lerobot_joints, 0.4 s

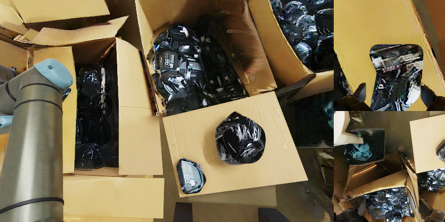R joints 44 -126 111 -96 -70 -40, 378 -285 610, 48 1 -88, 2 100 2, 87. L joints 118 -48 73 -120 -79 50, 582 746 262, -2 22 -98, 35 92 20, 88. Camera 454 196 847, 12 12 -99, 1 -99 -12
{"right_j1.pos": 44.1, "right_j2.pos": -126.4, "right_j3.pos": 111.4, "right_j4.pos": -96.2, "right_j5.pos": -69.7, "right_j6.pos": -40.1, "right_grip.pos": 99, "left_j1.pos": 118.3, "left_j2.pos": -47.8, "left_j3.pos": 72.6, "left_j4.pos": -120.2, "left_j5.pos": -79.0, "left_j6.pos": 49.9, "left_grip.pos": 100}

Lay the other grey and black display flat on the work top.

{"right_j1.pos": 44.1, "right_j2.pos": -126.4, "right_j3.pos": 111.4, "right_j4.pos": -96.2, "right_j5.pos": -69.7, "right_j6.pos": -40.1, "right_grip.pos": 99, "left_j1.pos": 118.6, "left_j2.pos": -45.7, "left_j3.pos": 73.2, "left_j4.pos": -123.0, "left_j5.pos": -79.0, "left_j6.pos": 50.2, "left_grip.pos": 54}
